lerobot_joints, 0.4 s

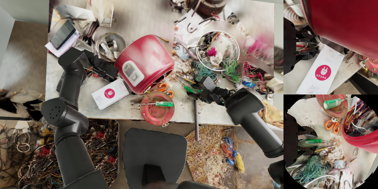R joints -31 -41 51 -101 -25 51 25, 455 -109 26, 27 47 -84, 87 -50 0, 40. L joints -52 39 -54 -33 -19 -38 -70, 472 356 20, -7 -31 -95, -93 37 -6, 28. Camera 228 148 975, 17 2 -99, 14 -99 0
{"right_j1.pos": -31.0, "right_j2.pos": -40.5, "right_j3.pos": 50.7, "right_j4.pos": -100.5, "right_j5.pos": -24.7, "right_j6.pos": 50.9, "right_j7.pos": 25.2, "right_grip.pos": 38, "left_j1.pos": -51.6, "left_j2.pos": 39.4, "left_j3.pos": -53.9, "left_j4.pos": -33.4, "left_j5.pos": -18.5, "left_j6.pos": -38.1, "left_j7.pos": -69.9, "left_grip.pos": 26}

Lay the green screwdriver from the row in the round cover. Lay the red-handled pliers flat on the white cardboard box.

{"right_j1.pos": -31.3, "right_j2.pos": -40.0, "right_j3.pos": 51.1, "right_j4.pos": -99.9, "right_j5.pos": -24.5, "right_j6.pos": 50.7, "right_j7.pos": 25.3, "right_grip.pos": 0, "left_j1.pos": -51.9, "left_j2.pos": 38.9, "left_j3.pos": -54.3, "left_j4.pos": -32.2, "left_j5.pos": -18.7, "left_j6.pos": -38.7, "left_j7.pos": -69.6, "left_grip.pos": 0}
